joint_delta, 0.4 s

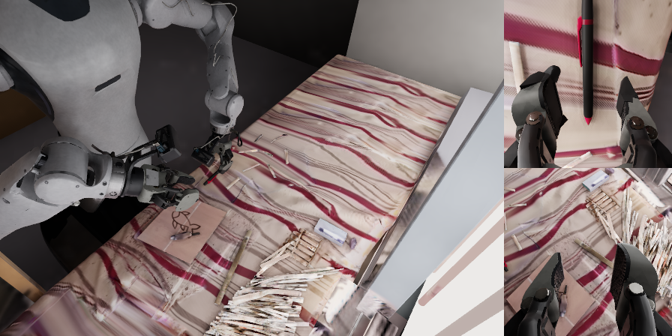R joints -65 -58 67 -128 -40 -7 66, 404 -37 315, 49 71 -51, 81 -59 -3, 45. L joints 91 -31 -55 -120 67 -40 -50, 204 226 31, 1 -26 -96, -100 -6 0, 49. Camera 773 -302 859, -42 53 -74, 78 62 0

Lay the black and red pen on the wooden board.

R500500500500500500500501 L484491525522517504518499
